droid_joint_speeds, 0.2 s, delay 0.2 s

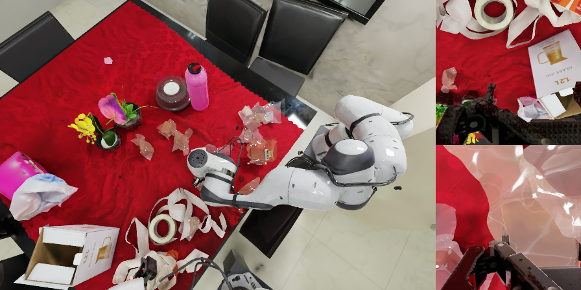R joints -81 -61 122 -99 61 122 13, 415 94 18, 0 0 -100, -4 100 0, 65. L joints 1 -63 10 -161 7 126 1, 347 463 387, 45 1 -89, -2 100 0, 87. Camera 255 200 1022, 19 -26 -95, -80 -60 0

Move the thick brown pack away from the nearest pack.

[-0.06, 0.11, -0.15, 0.17, -0.19, -0.22, -0.07, 0.72, 0.00, 0.00, 0.00, 0.00, 0.00, 0.00, 0.00, 0.00]
